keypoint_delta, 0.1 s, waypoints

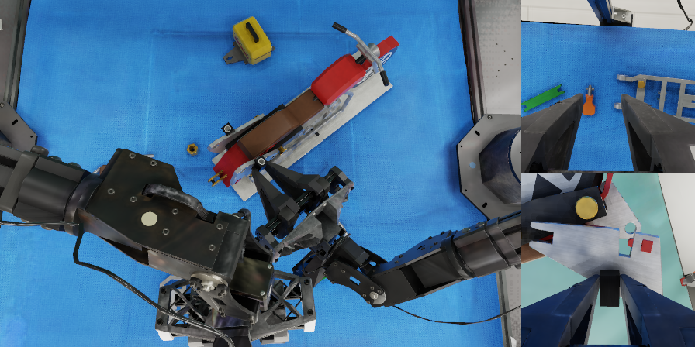R 23 514 101, -68 23 70, -73 -32 -60, 14. L -2 466 -92, 7 90 -43, -100 5 -6, 26. Camera 675, 4 98 19, 100 -4 0

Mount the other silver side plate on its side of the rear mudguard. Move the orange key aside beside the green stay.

R502499502491497491511506508 L500500499494502502503502502
